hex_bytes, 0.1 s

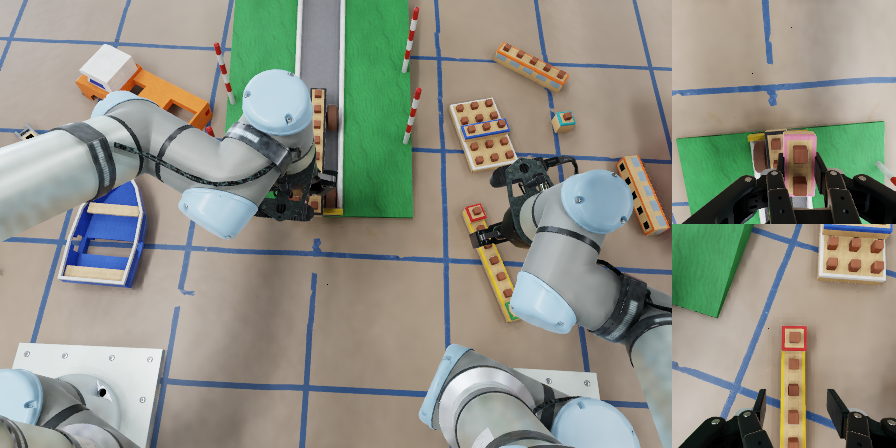R 293 829 332, -7 97 25, 96 0 28, 62. L -56 772 383, 1 99 12, -99 0 10, 31. Camera 900, 1 92 39, 100 -1 0

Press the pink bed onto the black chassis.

8008008008008008004A87F37E281D7FB7FD7EDFFF
